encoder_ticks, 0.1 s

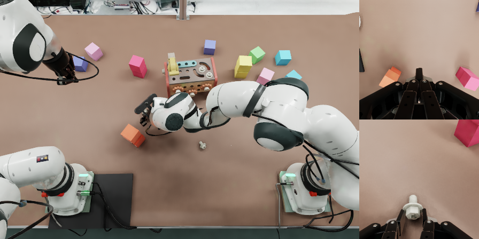R joints 62 52 1 -88 -75 169 87, 324 199 15, 42 44 -80, 73 -68 1, 32. L joints 14 -44 -26 -145 -18 104 -92, 330 422 341, 0 0 -100, 100 1 0, 1. Camera -87 27 1040, 35 0 -94, 0 -100 0
2758,2643,2057,1045,1198,3968,3038,32,2202,1548,1749,395,1846,3234,999,1

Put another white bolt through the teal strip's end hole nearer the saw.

2757,2639,2059,1041,1202,3966,3036,0,2202,1548,1749,395,1846,3234,999,0
